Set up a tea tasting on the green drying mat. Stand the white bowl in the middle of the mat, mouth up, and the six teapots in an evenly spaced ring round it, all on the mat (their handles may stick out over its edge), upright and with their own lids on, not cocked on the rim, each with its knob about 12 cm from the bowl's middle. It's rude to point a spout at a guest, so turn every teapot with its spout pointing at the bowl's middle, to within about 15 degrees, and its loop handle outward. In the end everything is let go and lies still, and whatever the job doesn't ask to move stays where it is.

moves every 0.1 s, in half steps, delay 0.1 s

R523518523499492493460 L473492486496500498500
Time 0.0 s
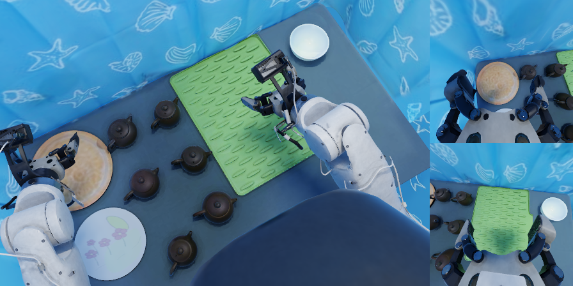C575 R525709344453558566581499559121e600704247 L405708309472559576594500534120e446697189

R544534544495484487460 L449484471490500498500
R575550573494472473460 L436478467491498500500
R588558587493462462460 L446480474494498499500
R600562599496460455469 L470490484
R596560599501456454484 L486496496
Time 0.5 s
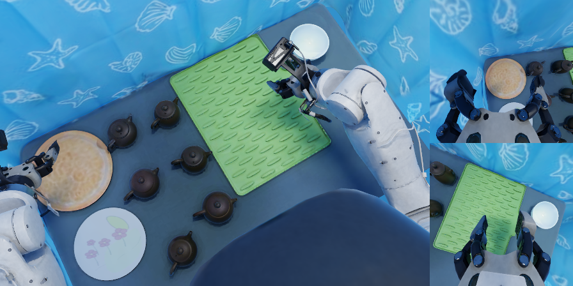C575 R541723359453574548557484581050e608698262 L394705302473564572594501535120e441695189

R590560592503462458500
R589560590505468463500
R567546567504478476500
R549532548502490486500e519456541
R522514525501496494500e517468525
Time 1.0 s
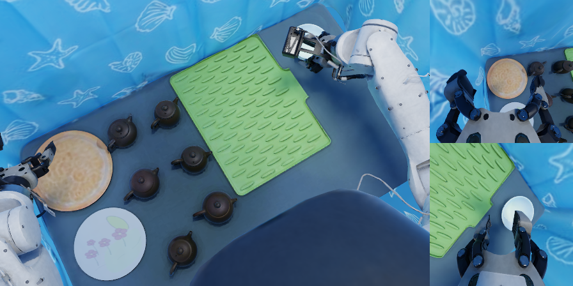C575 R558736377462583540528470591047e613687279 L394705302473564572594501535120e441695189

R516504509
hold
hold
hold
R502520501
R501538503
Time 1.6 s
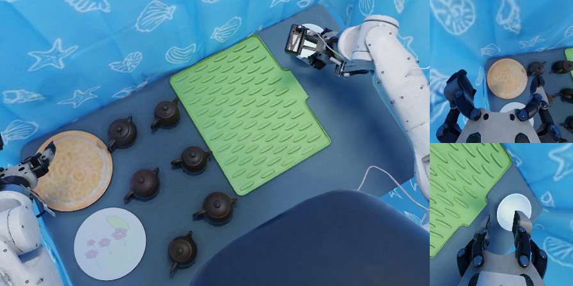C575 R560737379463584540527469591047e615683282 L394705302473564572594501535120e441695189

R500546500
R498544499e506490507
R498532499500500500481e510486507
R505524498501500498481
R502514501500500500461
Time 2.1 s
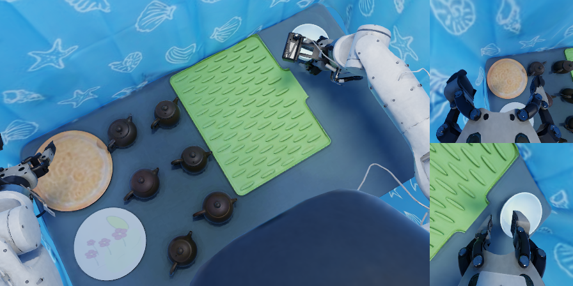C575 R560746379463584540527469591031e615683283 L394705302473564572594501535120e441695189

R501510498498500499470
R498504499500500500484
R498502499500500500493e507492505
R498502499500500500493e507490505
R499502497500498500493
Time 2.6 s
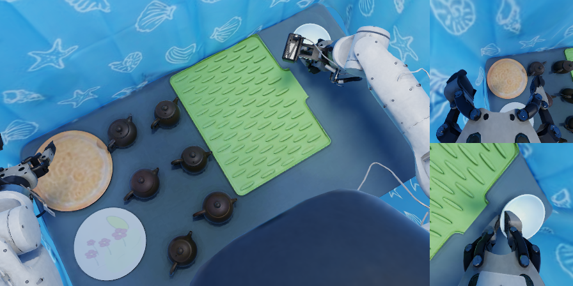C575 R561747379463584540527469591008e615682283 L394705302473564572594501535120e441695189

R499484497
R498464499
R498452504
R499452506
R500470504
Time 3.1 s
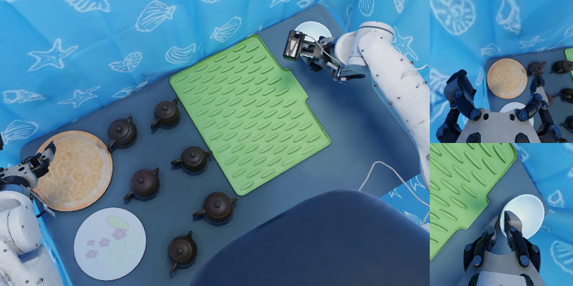C575 R560741378463585539527470591008e617680283 L394705302473564572594501535120e441695189

R500486504e511484505
R501494503e510486507
R501496503
R499496502
R499494502
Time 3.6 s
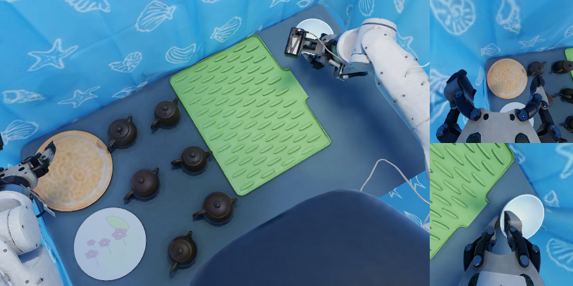C575 R561740379463584539527469591008e618679284 L394705302473564572594501535120e441695189

R499496502
hold
hold
hold
hold
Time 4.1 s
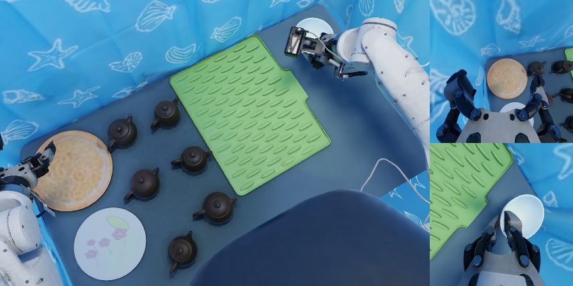C575 R560739379463584540527469591008e619679283 L394705302473564572594501535120e441695189

hold
R475498473
R451498448
R420498414
R407500398
R396500388
R399502387
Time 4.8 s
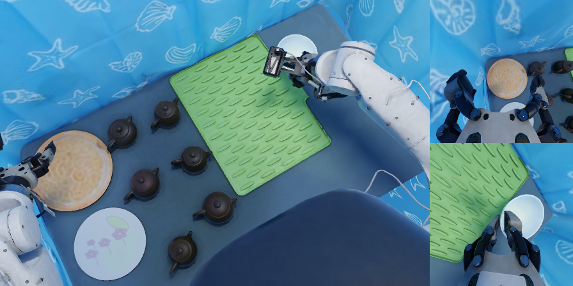C575 R543738360464584541528468591008e619683278 L394705302473564572594501535120e441695189

R399504387
R398506389
R407514400
R416520408
R448532440
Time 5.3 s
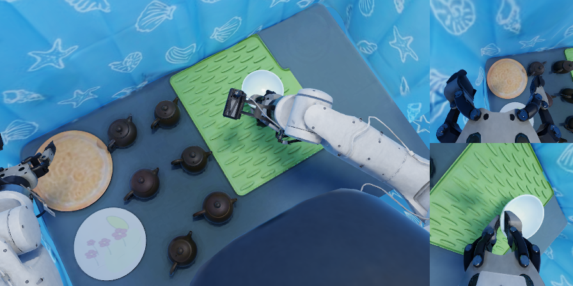C575 R520741335464584541528468591008e613691272 L394705302473564572594501535120e441695189

R473538468
R495530491
R498518495
R499508497500500500539
R499504497500500500539
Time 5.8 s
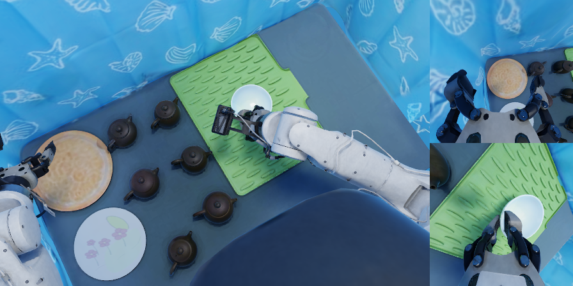C575 R517746332463584540527469591016e610694270 L394705302473564572594501535120e441695189

R499504497500500500530
R499504497500500500511
R500504496
R499504497
hold
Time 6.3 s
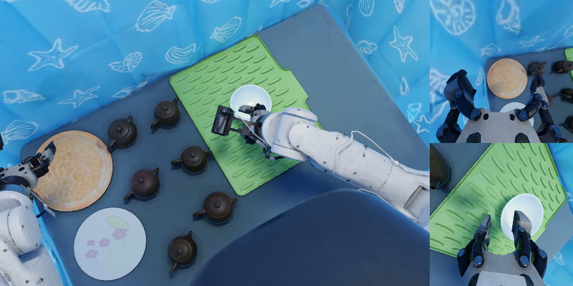C575 R516746331463584540527469591046e610695270 L394705302473564572594501535120e441695189

hold
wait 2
R495476496498498499500
R490452493496494500500
R455444473490482502540
R430454456483472499540
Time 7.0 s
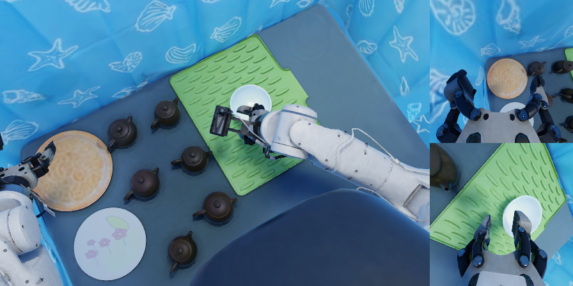C575 R513741328462586533521473594059e606694273 L394705302473564572594501535120e441695189

R404470436476460496540
R397482432472454494526
R398492435475456493514e408480564
R401496441478462490505e406470563
R432506461489474491500
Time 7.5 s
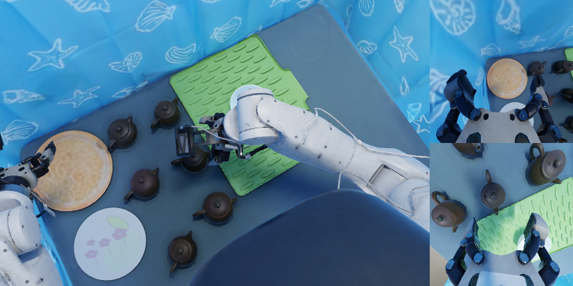C575 R489737309462592496483497599103e589693283 L394705302473564572594501534120e441695189

R452512474495484496500
R482512487497492497500e484486517
R493502497e499486517
R502498505
hold
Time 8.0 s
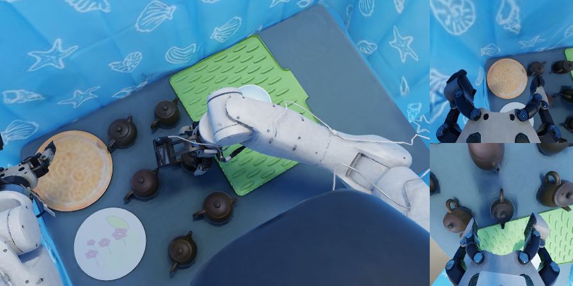C575 R483739306464593492476500597104e580690288 L394705302473564572594501534120e441695189

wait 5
R500520500
R498540499500496500500
R502556496e504494506
R500558496e504494506
R507552503
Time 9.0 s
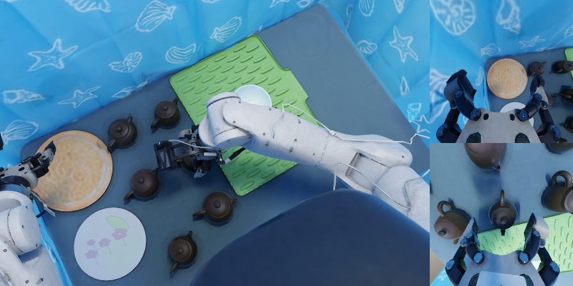C575 R483748305464593491475500597104e580690288 L394705302473564572594501534120e441695189

R505544502
R503534499
R502524496
R499514497500498500460
R499510497500498500460
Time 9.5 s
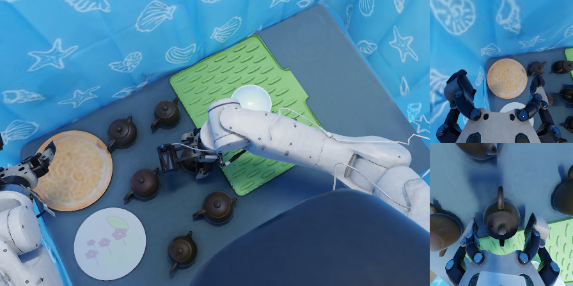C575 R483755306464593491474499597092e580690288 L394705302473564572594501534120e441695189

R499506497500500500460
R501504498498500499472
R501484498498500499472
R501466498500500500472
R497454503
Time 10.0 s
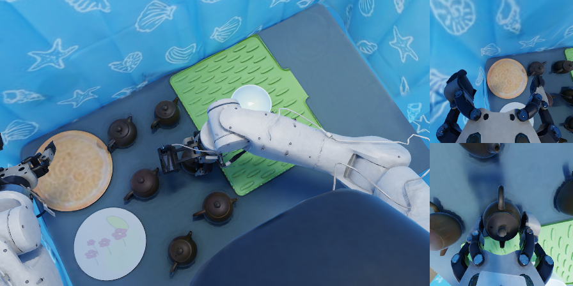C575 R484753305465593490474500597078e581690288 L394705302473564572594501534120e441695189

R497454503e507478523
R498472504e504482519
R499490506
hold
hold
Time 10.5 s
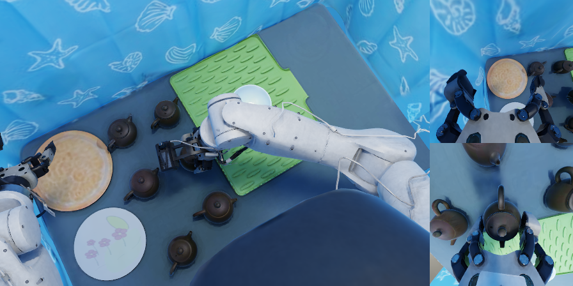C575 R484747306464593491474500597078e582687291 L394705302473564572594501534120e441695189

R506498527500504500490
R511498553500508500490
R520496592500518500490
R525496612500524500490
R528500620502528501490
R526502614502526501490
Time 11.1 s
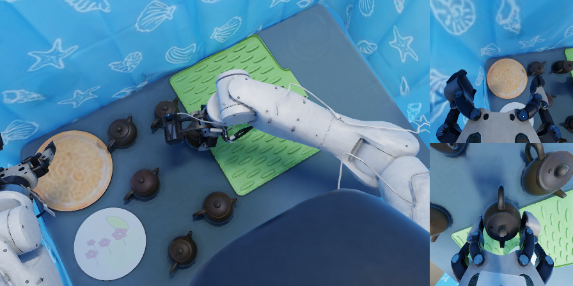C575 R488747327463593496489500599078e581684294 L394705302473564572594501534120e441695189

R522512593500520500490
R515516575500516500490
R506524540500508500490
R503528519
R498522504
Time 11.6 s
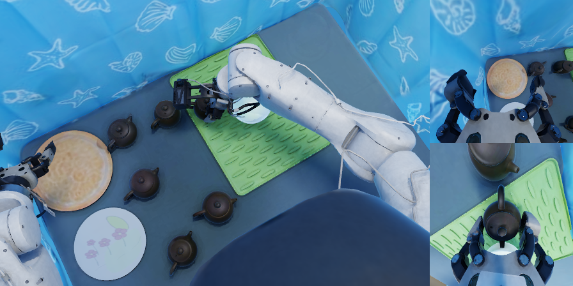C575 R492752343463593501500499600078e578681296 L394705302473564572594501534120e441695189

R498514499
R496506498500500500528
R496504498500500500528
R499504497500500500523
R501502498500500500505
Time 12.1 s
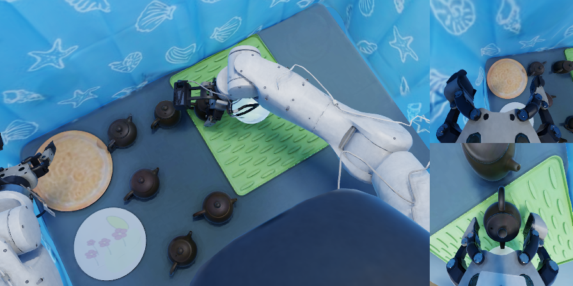C575 R492754343463593501500500600104e577682296 L394705302473564572594501534120e441695189

R498502499
R500502500
hold
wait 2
R498466499
R498430499500498500500
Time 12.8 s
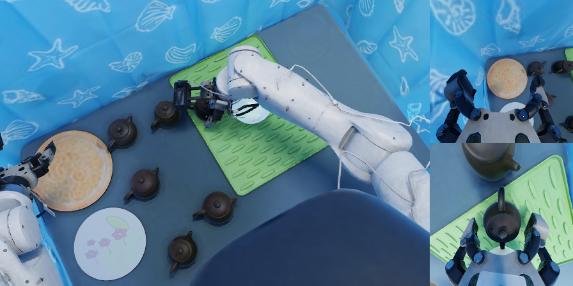C575 R492753342464593500500500600104e577681296 L394705302473564572594501534120e441695189

R479408482502486505500
R462406461502478505500
R438436427499468506500
R421464406499460508500
R416494388497454507500
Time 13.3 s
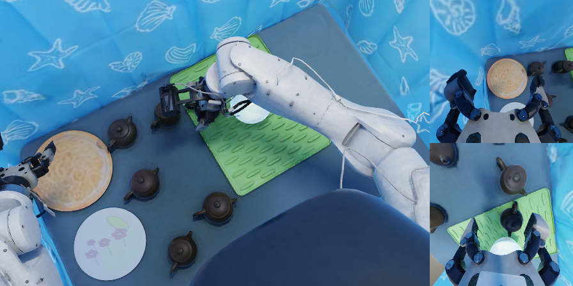C575 R481735328461592491478500597104e575679298 L394705302473564572594501534120e441695189

R415506390499454508500
R417512391497456507500e440486497
R417512391496456505500e431480498
R422510400498460504500
R422510400498466504500
